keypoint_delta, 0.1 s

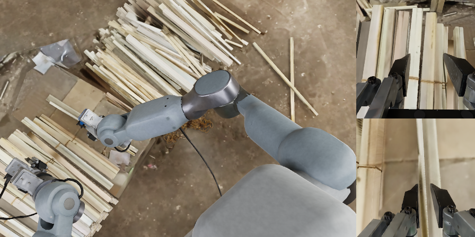R -320 1321 347, -42 87 26, 52 0 85, 16. L -453 1063 163, -61 69 39, 53 -1 85, 41. Camera 1437, 0 96 28, 100 0 0

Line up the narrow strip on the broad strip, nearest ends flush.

R500479501498500496503500503 L500500500502500504498500496
